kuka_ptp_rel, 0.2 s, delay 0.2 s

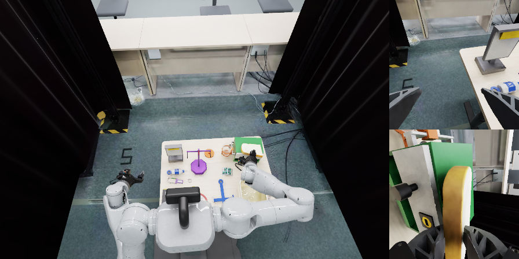R joints -34 -6 -8 -112 20 42 -22, 447 -440 189, 79 -32 -52, 49 -18 85, 22. L joints 119 -78 -123 -132 1 49 -46, 353 315 227, 77 -19 -61, -23 -97 1, 79. Camera -155 -43 1414, 56 -1 -83, -5 -100 -2

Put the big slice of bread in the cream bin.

R: PTP_REL {A1 -1.26, A2 -4.06, A3 -1.71, A4 0.37, A5 -4.61, A6 5.55, A7 -5.10}
R: GRIP(0.0)
